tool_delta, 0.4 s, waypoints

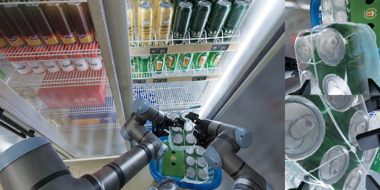R 270 773 389, -37 72 59, -60 -67 44, 88. L 191 782 350, 66 75 -1, -74 65 18, 88. Camera 890, 0 80 60, 100 0 0

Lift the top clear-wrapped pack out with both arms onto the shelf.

R477520508503494503500 L468488495499488506499
